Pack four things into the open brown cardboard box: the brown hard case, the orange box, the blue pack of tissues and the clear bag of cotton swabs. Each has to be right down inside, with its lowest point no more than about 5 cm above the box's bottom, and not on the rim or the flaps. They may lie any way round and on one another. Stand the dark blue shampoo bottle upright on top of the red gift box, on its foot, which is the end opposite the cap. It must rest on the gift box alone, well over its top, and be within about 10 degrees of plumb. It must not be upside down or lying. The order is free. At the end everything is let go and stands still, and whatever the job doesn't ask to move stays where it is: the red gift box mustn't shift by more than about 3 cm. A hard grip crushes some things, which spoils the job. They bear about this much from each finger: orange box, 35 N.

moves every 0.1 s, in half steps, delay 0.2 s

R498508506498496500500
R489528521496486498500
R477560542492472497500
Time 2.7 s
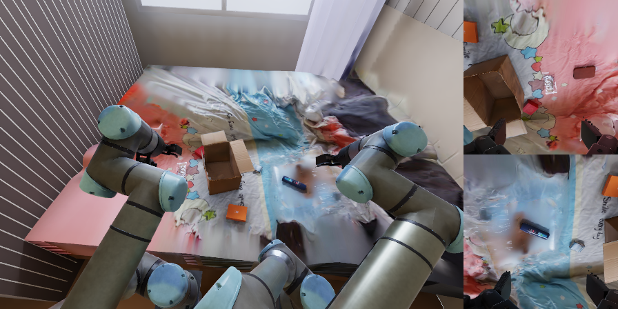C550 R594644358500588547400498505087 L444643367501587549400498505087

R454596563488458495500
R429630575481446491500
R399658579479434489500
R368680571479426487500
R339696553479420485500
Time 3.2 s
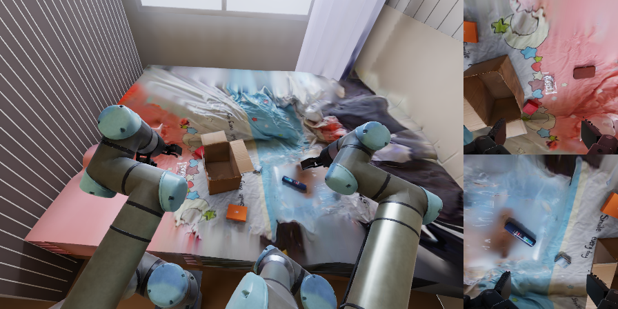C550 R582667372490593535405501470087 L444643367501587549400498505087

R317708522479418483500
R309708491479418481500
R313702458481420481500
R327684433485424481500
R352662418487432483500
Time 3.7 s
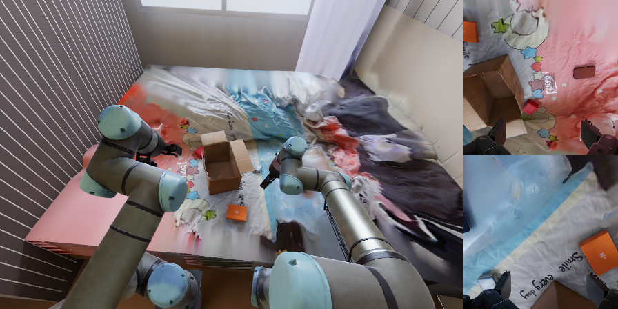C550 R542714375488599511442502418087 L444643367501587549400498505087

R382632416489444487500
R417600427493456490500
R451562451496472494500
R481526479498488496500
R496506496
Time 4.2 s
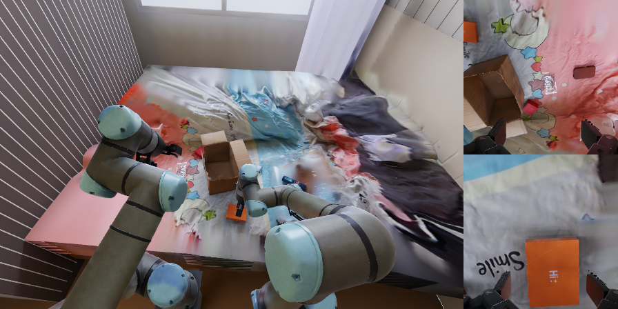C550 R517742358496600500481499402087 L444643367501587549400498505087

hold
hold
hold
R498508504
R498518506
R498524506
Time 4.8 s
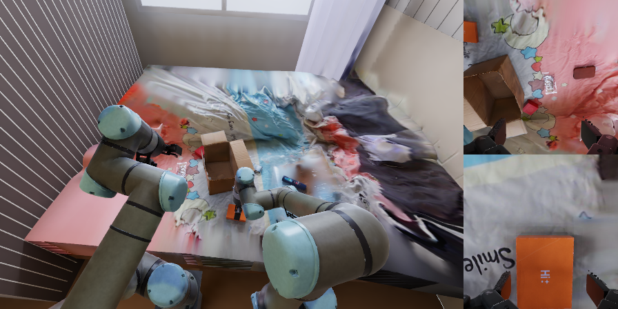C550 R516743358496600499482499402087 L444643367501587549400498505087

R500526504502500500500
R500526500
R500528498
R500526498
R502528498
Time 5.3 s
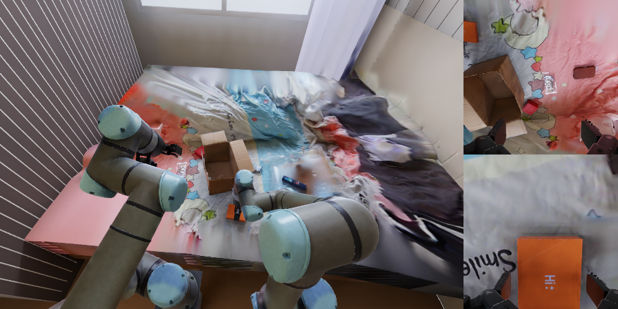C550 R516749359496600500482500402087 L444643367501587549400498505087

R502522498
R500516498
R500508500500500500489
R500504500500500500489
R502502498500500500490
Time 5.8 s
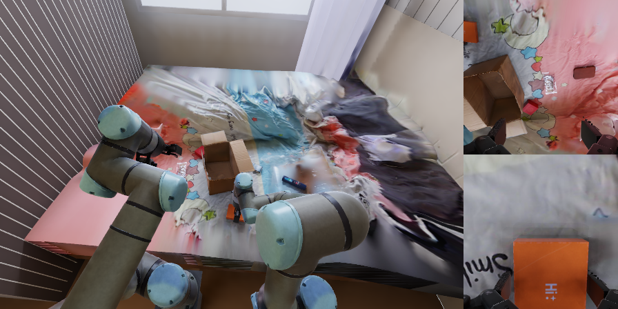C550 R516753359496600500482500402087 L444643367501587549400498505087

hold
R500486500
R498472500
R492444507
R487430511
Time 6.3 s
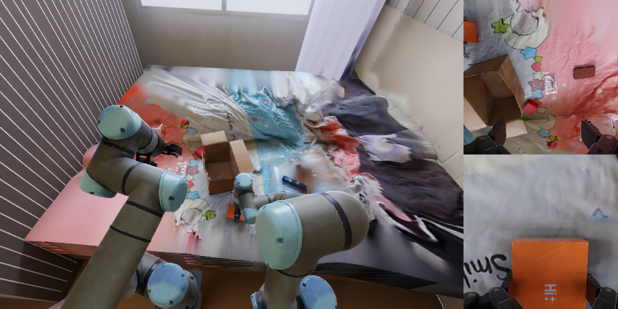C550 R516751359496600500482499402077 L444643367501587549400498505087

R479402519502498500500
R476388524502496500500
R470376532504492498500
R468380538506488496500
R465386548508484495500
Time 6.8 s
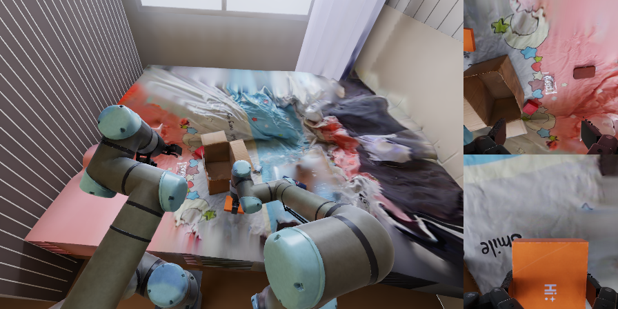C550 R511730363497600501484500401077 L444643367501587549400498505087

R466390556506484496500
R465404573506484496500
R464416587506484496500
R470436586506486498500
R475446578504488498500
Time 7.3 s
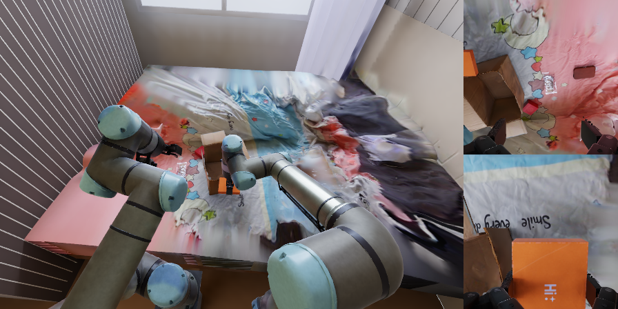C550 R503706377500600506497506400077 L444643367501587549400498505087

R484462557502492498500
R487470545
R493486522
R497494510
hold
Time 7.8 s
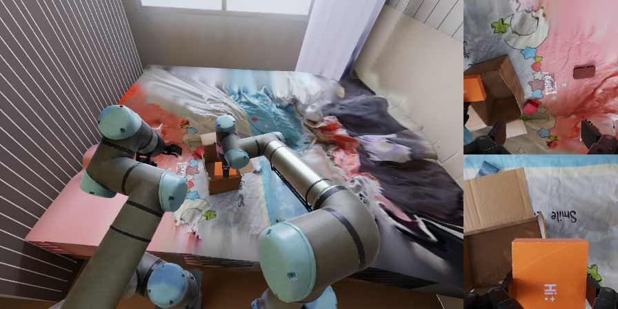C550 R499697390501600507503507400077 L444643367501587549400498505087

hold
R495516520502496498500
R480556567504490498500
R462614625508482495500
R452666660508476493500
R452694658509474491500
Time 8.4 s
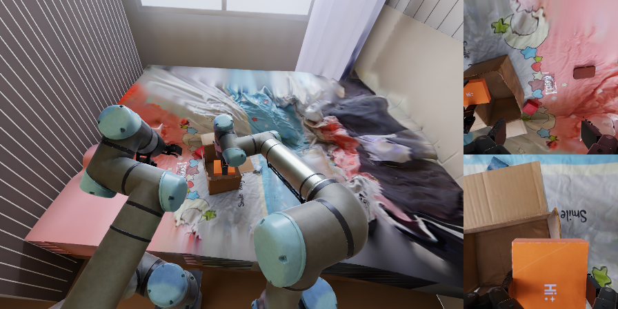C550 R496706401502600510508509401077 L444643367501587549400498505087

R462684629508476493500
R475632582506484496500
R488562537502492498500
R497516510
hold
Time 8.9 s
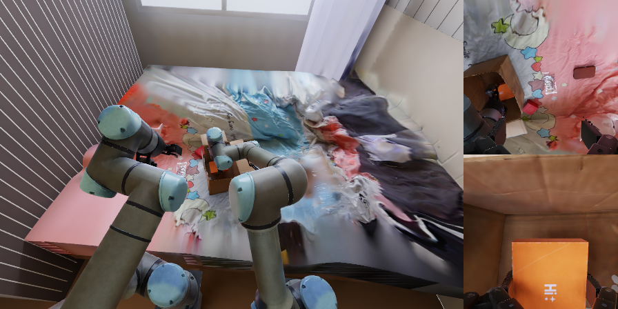C550 R489741427505599515524514404077 L444643367501587549400498505087

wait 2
R496508502
R494516502
R494522502
R496522502
R498524502
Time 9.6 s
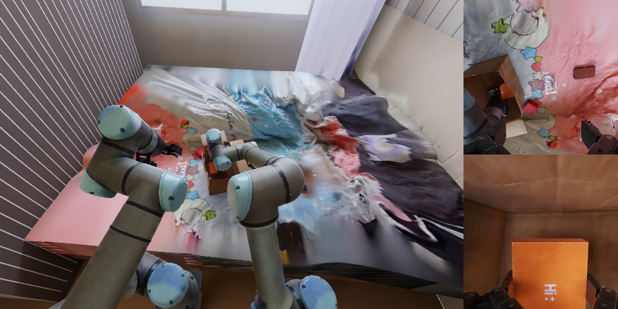C550 R488743427505599515524514404077 L444643367501587549400498505087

R498526500
R500520498
R500516498
R500508498500500500510
R500506500500500500510
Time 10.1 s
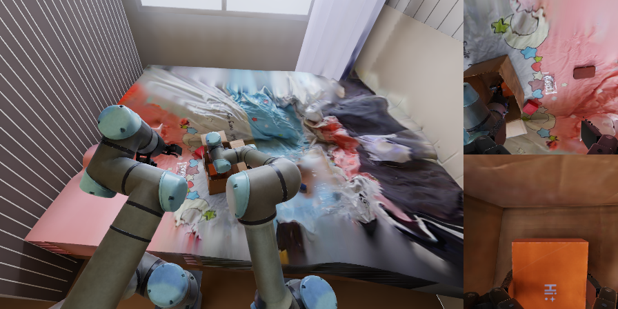C550 R487747427505599515524514404077 L444643367501587549400498505087

R500502500500500500510
hold
R502486498
R504472496
R510444495
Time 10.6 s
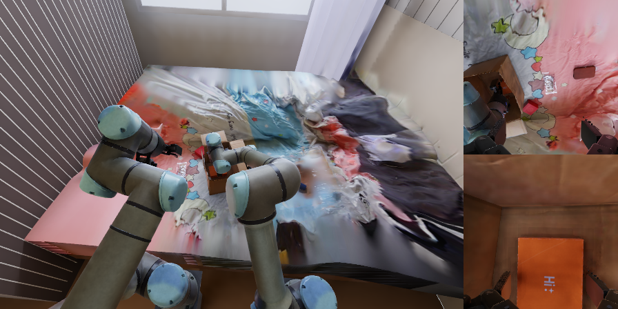C550 R487748427505599515524514404087 L444643367501587549400498505087

R516426497500502500500
R532400500500506502500
R540386503500510502500
R553378507498512504500
R559382508498514504500
